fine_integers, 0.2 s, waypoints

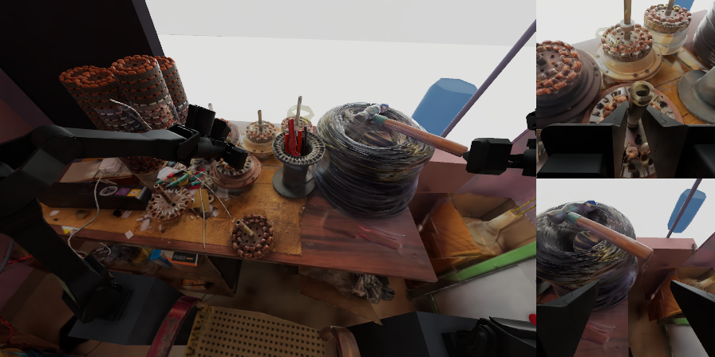R 310 -405 288, 76 -2 -64, 0 -100 3, 83. L 447 195 123, 70 -31 -64, -42 -91 -1, 12. Camera -34 17 569, 64 7 -76, 11 -99 0
31049,-40474,28776,28231,139,13108,8336,44739,19458,12338,26412,-5835,12317,1180

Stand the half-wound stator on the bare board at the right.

31052,-40482,28768,28232,135,13104,8454,44764,19383,14029,26355,-5820,12356,0
